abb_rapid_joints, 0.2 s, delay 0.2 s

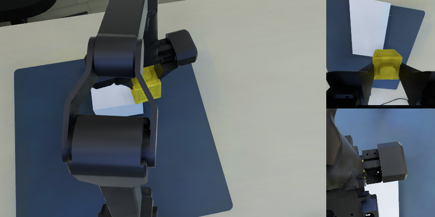R joints -23 91 70 -69 0 -22, 252 -106 108, 0 0 -100, -2 -100 0, 39. Camera -124 -5 702, 45 -17 -87, -34 -94 1
MoveAbsJ [-22.7,90.9,69.9,-69.1,0.1,-21.7], vmax, fine, tool0;
g_MoveTo 39.1;

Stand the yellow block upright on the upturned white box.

MoveAbsJ [-12.2,103.2,81.0,-68.7,-0.2,-3.6], vmax, fine, tool0;
g_MoveTo 0.0;
